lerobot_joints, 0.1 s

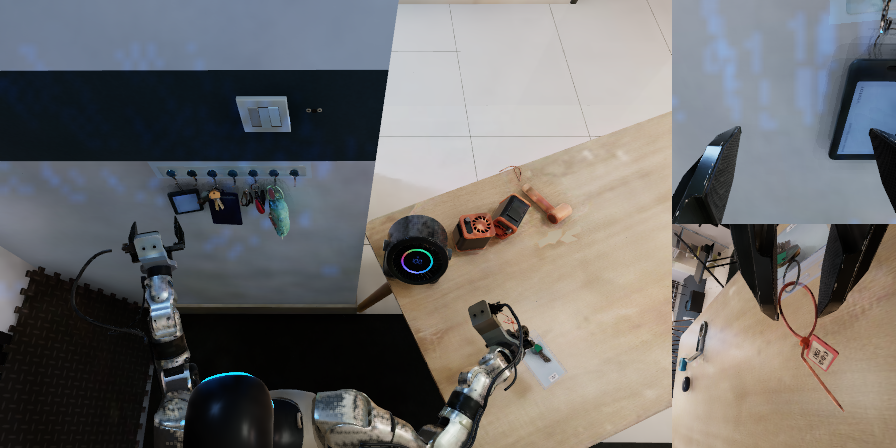R joints 24 -53 -39 14 -11 22 29, 130 -553 111, 47 -66 -59, -10 62 -78, 23. L joints -40 19 12 -5 -2 35 -2, 447 216 228, 100 9 5, 9 -99 -12, 80. Camera -56 -124 1121, 45 -5 -89, -13 -99 -1
{"right_j1.pos": 24.4, "right_j2.pos": -52.7, "right_j3.pos": -39.2, "right_j4.pos": 13.7, "right_j5.pos": -10.8, "right_j6.pos": 21.6, "right_j7.pos": 28.6, "right_grip.pos": 29, "left_j1.pos": -39.7, "left_j2.pos": 18.5, "left_j3.pos": 11.9, "left_j4.pos": -5.4, "left_j5.pos": -2.4, "left_j6.pos": 35.1, "left_j7.pos": -2.2, "left_grip.pos": 100}

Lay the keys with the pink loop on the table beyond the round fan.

{"right_j1.pos": 27.9, "right_j2.pos": -52.1, "right_j3.pos": -40.8, "right_j4.pos": 16.5, "right_j5.pos": -11.5, "right_j6.pos": 19.3, "right_j7.pos": 28.3, "right_grip.pos": 0, "left_j1.pos": -39.7, "left_j2.pos": 18.5, "left_j3.pos": 11.9, "left_j4.pos": -5.4, "left_j5.pos": -2.4, "left_j6.pos": 35.1, "left_j7.pos": -2.2, "left_grip.pos": 100}
